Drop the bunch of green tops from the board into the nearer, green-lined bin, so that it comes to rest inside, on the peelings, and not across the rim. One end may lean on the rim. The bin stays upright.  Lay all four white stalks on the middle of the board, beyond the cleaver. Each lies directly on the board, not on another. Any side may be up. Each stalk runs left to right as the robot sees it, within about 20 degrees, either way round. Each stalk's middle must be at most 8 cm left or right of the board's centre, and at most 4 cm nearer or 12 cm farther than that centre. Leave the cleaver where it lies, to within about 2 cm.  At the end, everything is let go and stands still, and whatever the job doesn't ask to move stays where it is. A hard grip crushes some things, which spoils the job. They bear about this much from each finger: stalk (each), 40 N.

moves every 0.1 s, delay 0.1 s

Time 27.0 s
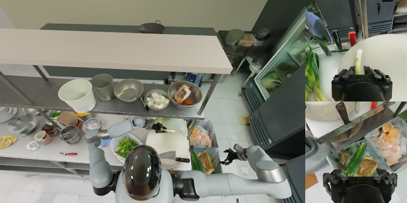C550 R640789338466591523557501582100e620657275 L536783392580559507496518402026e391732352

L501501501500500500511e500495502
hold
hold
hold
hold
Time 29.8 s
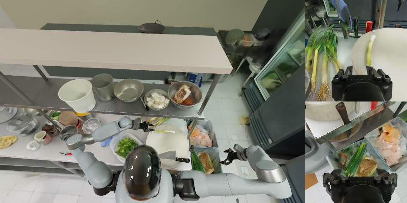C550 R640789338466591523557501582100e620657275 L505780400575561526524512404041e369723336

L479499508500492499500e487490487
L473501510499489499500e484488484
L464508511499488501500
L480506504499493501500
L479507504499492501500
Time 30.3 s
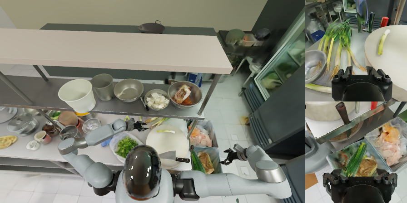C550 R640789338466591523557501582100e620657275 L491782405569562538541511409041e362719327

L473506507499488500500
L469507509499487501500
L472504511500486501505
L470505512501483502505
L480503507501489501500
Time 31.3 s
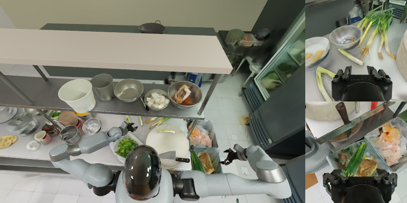C550 R640789338466591523557501582100e620657275 L462791415538564566581512442046e356717316

L470510506500482499500
L468509508501481499500
L467508509501481499500
L472506508501483499500
L476503509502485499500
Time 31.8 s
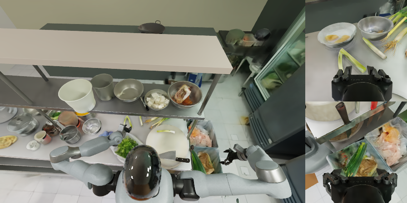C550 R640789338466591523557501582100e620657275 L443797418513565575596512473046e355719314

L481501508502488499500
L489500506502493499500
L492499506502495499500
L490499507501494500500
L490499507501494500500
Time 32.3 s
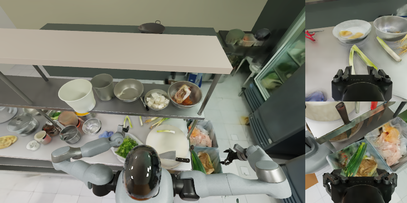C550 R640789338466591523557501582100e620657275 L435799420500563578599512490046e356721315

L493497507502495499500
L493498505501495499500
L494498505501495499500
L494498506502496499500e502508498
L493499505502496499500e501508498
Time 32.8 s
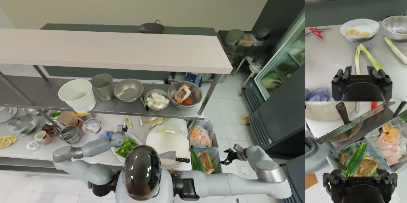C550 R640789338466591523557501582100e620657275 L431800421494562578599512498046e357723315

L495498505501497500500
L499496505
L501495505
L500495505
L500495505
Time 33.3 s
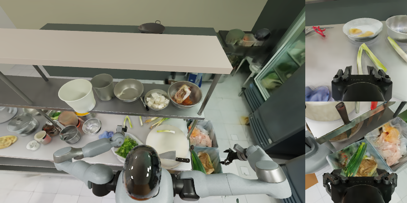C550 R640789338466591523557501582100e620657275 L429801421492562578599512501046e357724315

L500497503
L501498502
hold
hold
hold
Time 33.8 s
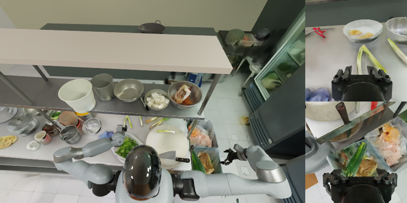C550 R640789338466591523557501582100e620657275 L429800422492562578599512502046e357725316

hold
L500507508500499500500
L500514517500498500500
L499518519
L497520517
L497520511
L498520506
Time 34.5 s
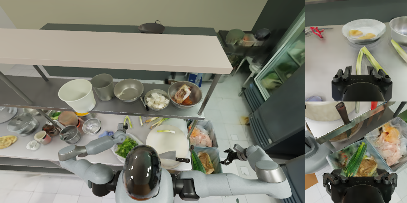C550 R640789338466591523557501582100e620657275 L429805431490561579599511504046e361729319

L499519501
L499517498
L499512496498500500461
L500509495498500500461
L501507495499501500473
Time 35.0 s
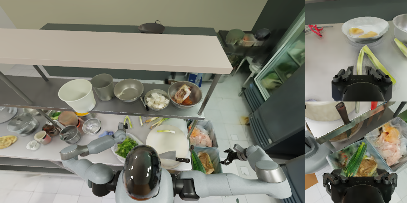C550 R640789338466591523557501582100e620657275 L428809433490561579599511504026e362731321

L501507495499501500491
L500508495
L499508494
L499507495
L499506495
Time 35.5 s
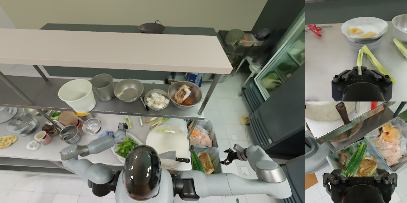C550 R640789338466591523557501582100e620657275 L429809434491561579599510504009e362731321

L497495492
L494485490
L497469492e491492489
L501455497e492492491
L505462504503500499500
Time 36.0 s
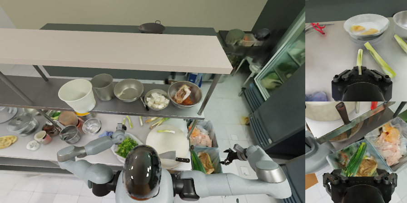C550 R640789338466591523557501582100e620657275 L426806428490564576599512503007e359728318

L504479506503500499500
L503488507503500499500
L500500500500500500500
L500500500
L501497502
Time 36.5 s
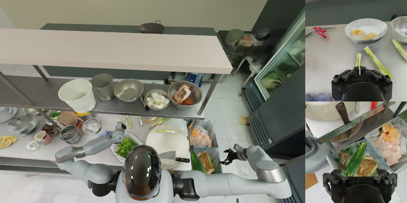C550 R640789338466591523557501582100e620657275 L426802427490564576599513503005e358727316

L501493505
L501493505
L501493505
L501494504
L501494504
L501495503
L501496503
L501498502
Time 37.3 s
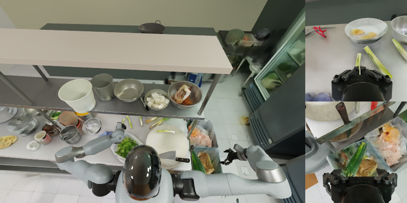C550 R640789338466591523557501582100e620657275 L427801427490564576599512503005e358727316

hold
hold
hold
L499500500500500500540
L499500500500500500540
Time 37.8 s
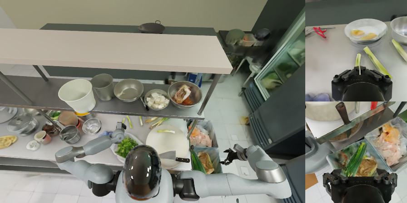C550 R640789338466591523557501582100e620657275 L427801427490564576599512503010e358727316

L499500500500500500532
L500500500500500500514
L500500500500500500505
hold
hold
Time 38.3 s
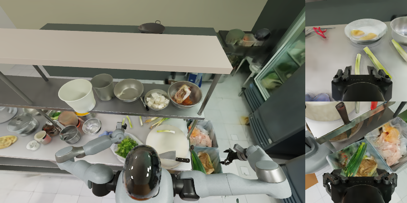C550 R640789338466591523557501582100e620657275 L427801427490564576599512503048e359727317

hold
hold
L498510500498497500489
L497520500496494500489
L499524503496496500504
L499524505498498500509
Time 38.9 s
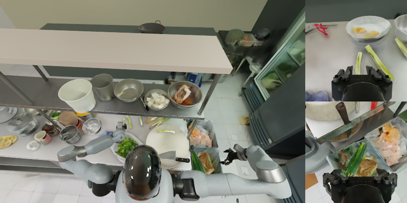C550 R640789338466591523557501582100e620657275 L426806429487566574599512507041e360730319

L497520503499499500507
L499518499
L500513497498501501460
L502510495498501501460
L501508494498501501471
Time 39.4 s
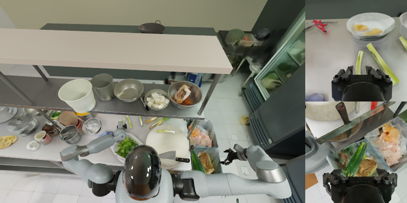C550 R640789338466591523557501582100e620657275 L425809431486566574599511509028e362732320

L501508494498501501490
L501508494
L501508494
L501507495
L501506495
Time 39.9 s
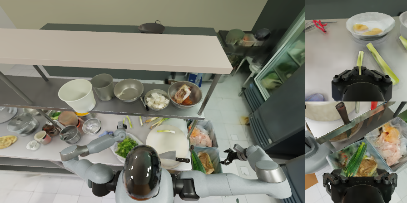C550 R640789338466591523557501582100e620657275 L425810431486566574599512508007e362732320

L502495495
L503485494
L505471495e496497496
L506458498e496497496
L505466504503499498500
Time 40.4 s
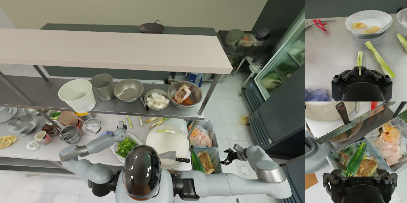C550 R640789338466591523557501582100e620657275 L426805427485568571599514507006e362731320

L502482505503499499500
L499491505
L500491505
L500491505
L500491506
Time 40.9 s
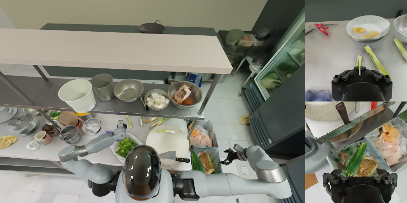C550 R640789338466591523557501582100e620657275 L427801427485568572599513508006e361731319

L500493505
L500496503
L500497502
L500498501
hold
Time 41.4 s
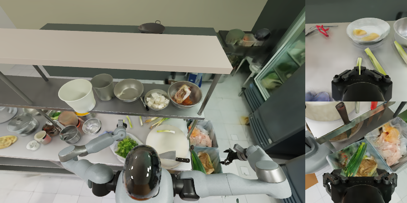C550 R640789338466591523557501582100e620657275 L427799428485567573599513508006e361731319

hold
hold
L499503501499501498539
L498507501498502497539
L494511502497501496528
L494515501496501495510
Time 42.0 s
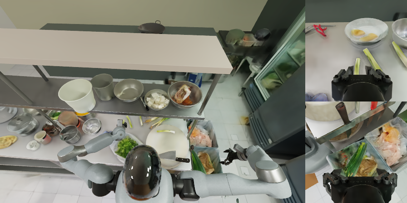C550 R640789338466591523557501582100e620657275 L428800429490568573599509506038e360730318

L493516501495502496500
L492516501495502496500
L493515502497501497500
L494515501
L497514500
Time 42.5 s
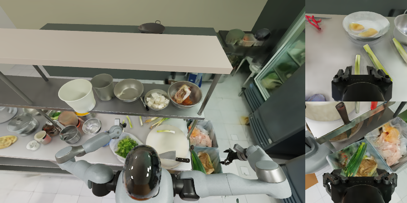C550 R640789338466591523557501582100e620657275 L427806430497572569600502503044e359728316

L499511498
L499512497
L499514497
L499516496
L499514495
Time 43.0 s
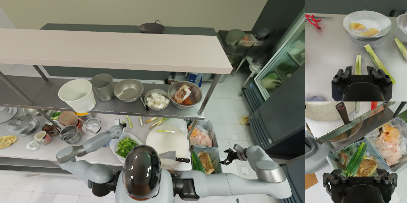C550 R640789338466591523557501582100e620657275 L426808432497572570600501503044e360730317

L499513494
L500513495
L500513495
L500511494
L499509494
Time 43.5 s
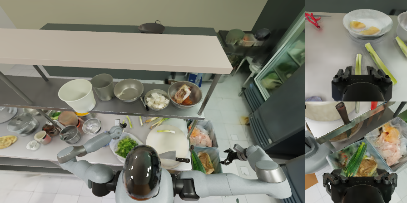C550 R640789338466591523557501582100e620657275 L426810432497572570600501503044e360730317

L499509494
L499509494
L499509494
L499506496
L499503498
L499502499
